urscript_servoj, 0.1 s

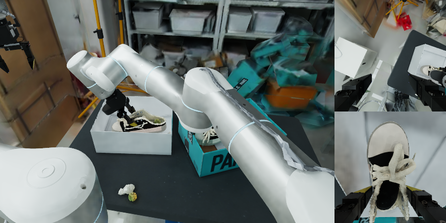R joints -93 -27 8 28 -121 -20 35, 815 307 145, 14 -49 -86, 96 28 0, 68. L joints 91 85 -39 61 108 -35 -89, 714 721 425, 1 -3 -100, 46 -89 3, 84. Camera 64 5 830, 77 15 -63, 19 -98 0
servoj([-1.6306, -0.4730, 0.1400, 0.4869, -2.1063, -0.3468, 0.6164]) # right
rq_move(49) # right
servoj([1.5817, 1.4753, -0.6817, 1.0726, 1.8826, -0.6050, -1.5503]) # left
rq_move(0) # left

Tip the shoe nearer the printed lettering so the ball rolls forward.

servoj([-1.6522, -0.4750, 0.1542, 0.4711, -2.0755, -0.3136, 0.6332]) # right
rq_move(171) # right
